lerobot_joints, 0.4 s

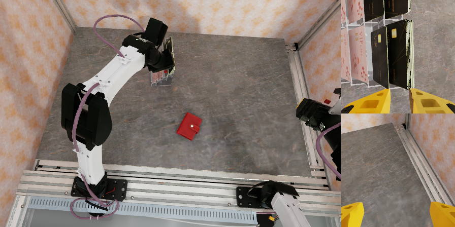R joints -12 47 58 -47 6 4, 252 -372 281, 77 -26 -58, -32 -95 0, 66. L joints -18 118 104 -45 9 -36, 471 84 145, 40 -33 -85, 11 -91 41, 19. Camera 8 51 780, 37 1 -93, 6 -100 1
{"right_j1.pos": -11.6, "right_j2.pos": 46.5, "right_j3.pos": 57.8, "right_j4.pos": -46.9, "right_j5.pos": 5.9, "right_j6.pos": 4.4, "right_grip.pos": 71, "left_j1.pos": -18.2, "left_j2.pos": 118.0, "left_j3.pos": 104.1, "left_j4.pos": -44.8, "left_j5.pos": 9.4, "left_j6.pos": -36.3, "left_grip.pos": 20}

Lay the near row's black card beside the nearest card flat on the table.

{"right_j1.pos": -11.6, "right_j2.pos": 46.5, "right_j3.pos": 57.8, "right_j4.pos": -46.9, "right_j5.pos": 5.9, "right_j6.pos": 4.4, "right_grip.pos": 71, "left_j1.pos": -16.9, "left_j2.pos": 124.0, "left_j3.pos": 110.7, "left_j4.pos": -43.7, "left_j5.pos": 8.7, "left_j6.pos": -35.3, "left_grip.pos": 20}
